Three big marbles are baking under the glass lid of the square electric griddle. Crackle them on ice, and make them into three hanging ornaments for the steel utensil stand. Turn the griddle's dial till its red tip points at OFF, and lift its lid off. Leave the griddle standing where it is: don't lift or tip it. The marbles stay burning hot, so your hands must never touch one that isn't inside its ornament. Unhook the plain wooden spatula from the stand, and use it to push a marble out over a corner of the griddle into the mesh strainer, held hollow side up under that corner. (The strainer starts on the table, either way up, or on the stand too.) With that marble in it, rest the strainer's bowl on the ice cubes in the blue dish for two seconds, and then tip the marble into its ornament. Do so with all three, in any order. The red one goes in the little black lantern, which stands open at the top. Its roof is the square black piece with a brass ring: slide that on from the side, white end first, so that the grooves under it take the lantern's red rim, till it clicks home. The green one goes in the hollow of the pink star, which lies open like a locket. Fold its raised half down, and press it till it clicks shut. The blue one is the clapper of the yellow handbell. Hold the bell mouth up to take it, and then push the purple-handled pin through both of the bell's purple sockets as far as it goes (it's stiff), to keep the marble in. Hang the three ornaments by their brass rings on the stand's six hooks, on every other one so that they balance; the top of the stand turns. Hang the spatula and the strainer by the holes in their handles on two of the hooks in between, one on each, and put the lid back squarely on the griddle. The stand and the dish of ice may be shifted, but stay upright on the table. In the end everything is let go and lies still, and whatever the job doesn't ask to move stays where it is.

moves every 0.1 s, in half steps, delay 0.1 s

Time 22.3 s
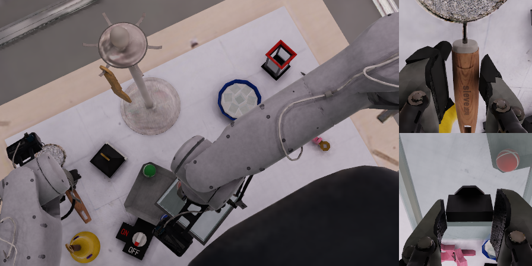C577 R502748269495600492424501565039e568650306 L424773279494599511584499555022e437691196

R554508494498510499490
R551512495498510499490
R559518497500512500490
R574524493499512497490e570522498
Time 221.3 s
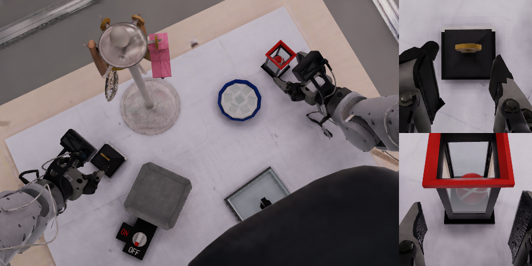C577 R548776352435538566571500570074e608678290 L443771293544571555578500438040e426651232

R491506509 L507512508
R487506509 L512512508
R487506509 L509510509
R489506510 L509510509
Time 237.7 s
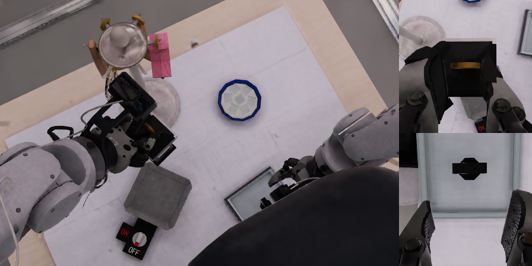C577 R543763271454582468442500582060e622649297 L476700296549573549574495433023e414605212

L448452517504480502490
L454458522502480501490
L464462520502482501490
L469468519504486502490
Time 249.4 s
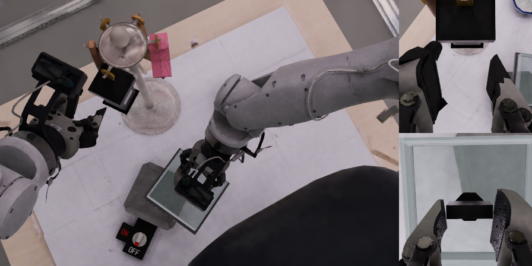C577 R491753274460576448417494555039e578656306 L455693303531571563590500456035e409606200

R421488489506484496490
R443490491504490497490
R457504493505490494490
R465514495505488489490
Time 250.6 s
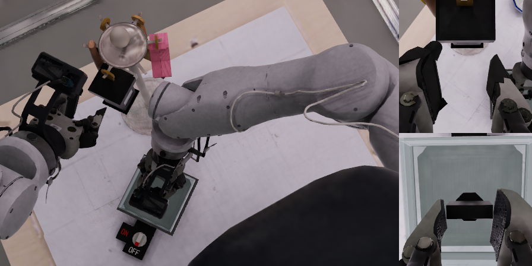C577 R475759271476582448409500542039e552657299 L455693303531571563590500456035e409606200

R498508499e483488494
Re486484498
R498496504
R496496503
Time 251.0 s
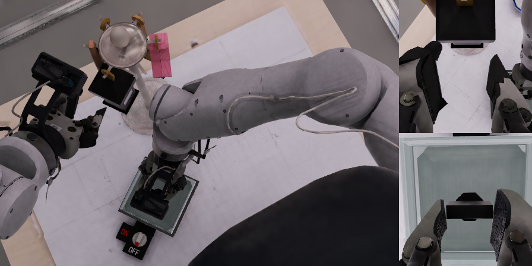C577 R475760271476582448409501542039e550656298 L455693303531571563590500456035e409606200

R497496501
R497496501
R497496501
R497496501
R497496501
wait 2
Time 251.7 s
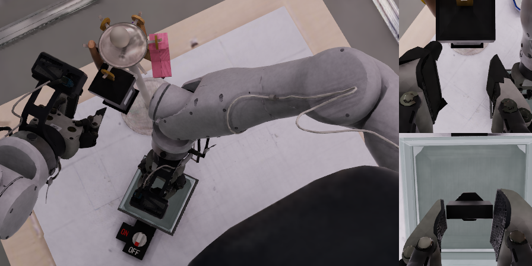C577 R475760271476582448409500542039e550656298 L455693303531571563590500456035e409606200

R499504497
R499510497
R501514498
R500516500
R500510500e489496495
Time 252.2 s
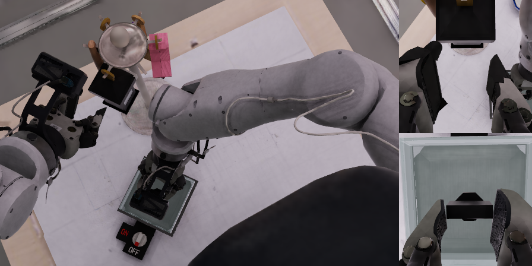C577 R475761271476582448409500542039e549657298 L455693303531571563590500456035e409606200

R502506501e490492498
hold
hold
R500502500502500501522
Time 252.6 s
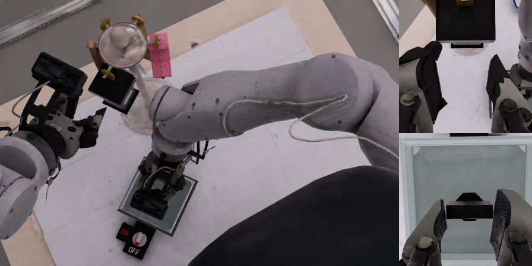C577 R475762271476582448409500542039e548657297 L455693303531571563590500456035e409606200

R500502500502500501522
R502500501500500500517
R503502504
R503502504
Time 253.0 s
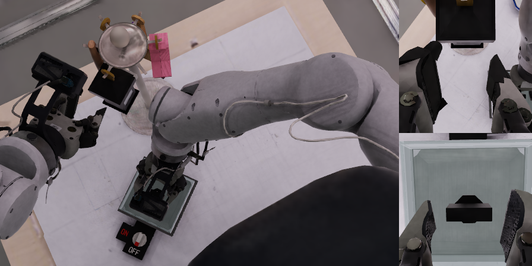C577 R474762270475581447409500542059e548656297 L455693303531571563590500456035e409606200

R503504504
R503504504
R505504504
R505504504
R504504502
R504504502
R504504502
R504504502
R504504502
R504502502
hold
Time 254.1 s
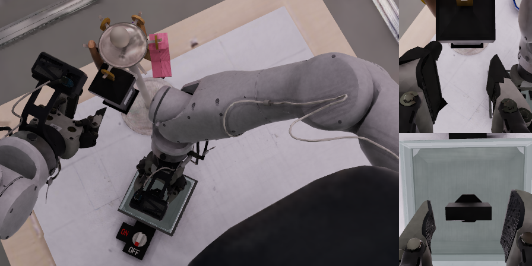C577 R475762271476582448409500542059e549656298 L455693303531571563590500456035e409606200

hold
R506486512
R510472520
R510460531
R510456531
R511454532
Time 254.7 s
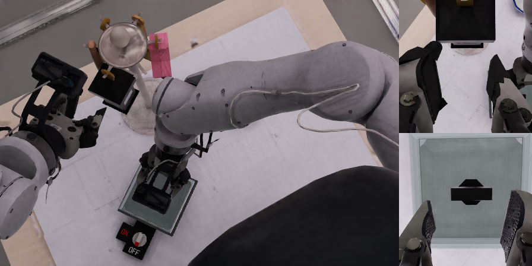C577 R477756275476582448409500542059e551651300 L455693303531571563590500456035e409606200

R511454532e507452514
R506472520e499466506
R504492511
hold
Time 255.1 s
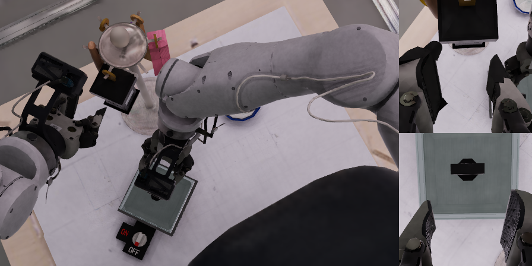C577 R478750279475582448409500542059e553645302 L455693303531571563590500456035e409606200

hold
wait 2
R522494504
R544490505
R565488513
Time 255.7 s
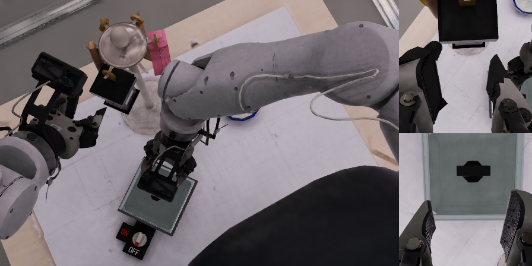C577 R482749279476582448409499542059e556643304 L455693303531571563590500456035e409606200

R573484514
R554488512
R548490511
R549488508e531472508
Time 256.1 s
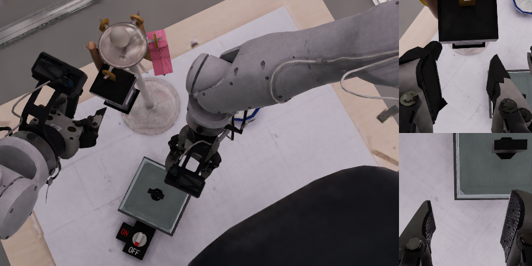C577 R493746280476582448409499541059e564638307 L455693303531571563590500456035e409606200

R549490510e530470507
R531492508
R526494506
R524494505
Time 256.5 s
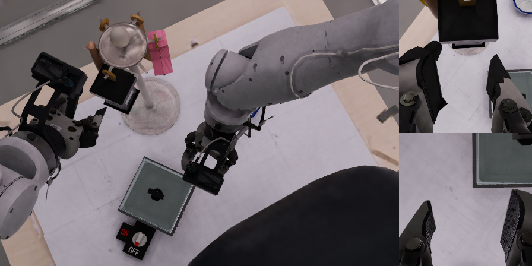C577 R501745281476582448409500542059e569634308 L455693303531571563590500456035e409606200

R524494505
R520496505
R516496503
R516496503
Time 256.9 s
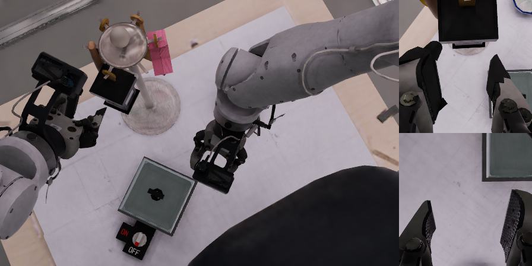C577 R505744282476582448409500542059e572633309 L455693303531571563590500456035e409606200

R516496503
R515496505e503486499
R510498502e496486498
R504498502
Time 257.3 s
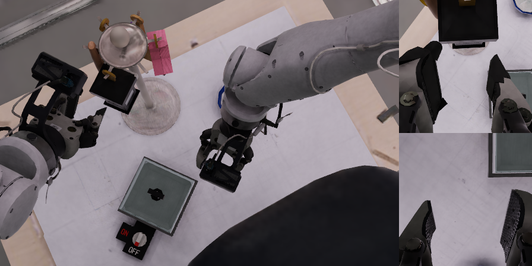C577 R507744283475582448409499542059e573631309 L455693303531571563590500456035e409606200

hold
hold
hold
hold
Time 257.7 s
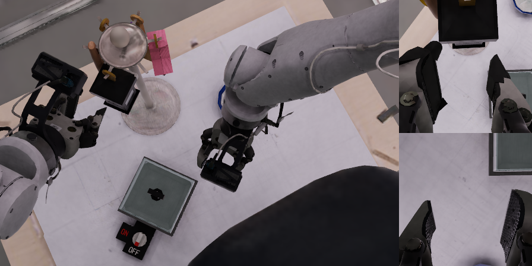C577 R507743282476582448409499542059e573630309 L455693303531571563590500456035e409606200

hold
hold
hold
hold
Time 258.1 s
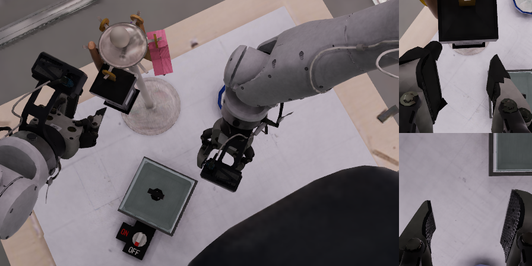C577 R507743282476582448409500542059e573630309 L455693303531571563590500456035e409606200

hold
hold
hold
hold
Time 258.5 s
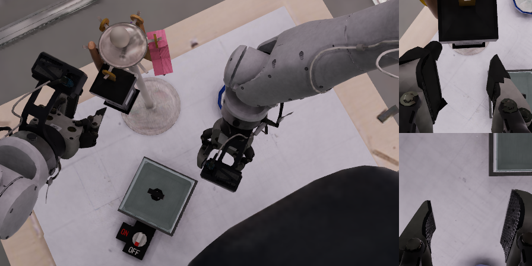C577 R507743282476582448409500542059e573630309 L455693303531571563590500456035e409606200

hold
hold
hold
hold
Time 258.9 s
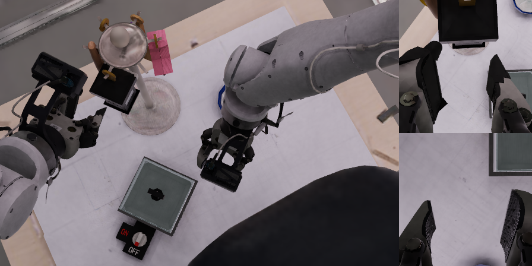C577 R507743282476582448409500542059e573630309 L455693303531571563590500456035e409606200

done
